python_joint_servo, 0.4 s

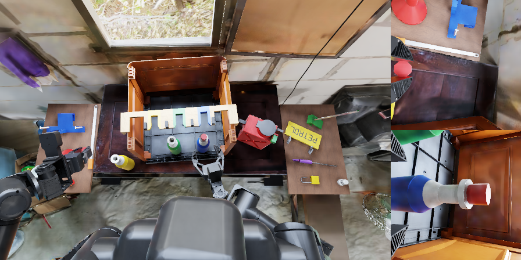R joints 13 -34 48 -128 -21 16 -41, 340 -33 110, 90 26 -35, 28 -96 0, 83. L joints 64 57 72 -137 120 58 47, 303 435 230, 52 7 -85, 14 -99 1, 22. Camera 150 -1 1049, 28 1 -96, 0 -100 -1
right.servo_j([0.234, -0.594, 0.846, -2.228, -0.362, 0.282, -0.716])
right.gripper.move(0.083)
left.servo_j([1.124, 0.988, 1.260, -2.388, 2.097, 1.021, 0.813])
left.gripper.move(0.022)

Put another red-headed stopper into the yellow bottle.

right.servo_j([0.233, -0.592, 0.844, -2.233, -0.362, 0.280, -0.716])
right.gripper.move(0.084)
left.servo_j([1.143, 1.056, 1.328, -2.587, 2.226, 1.088, 0.856])
left.gripper.move(0.000)
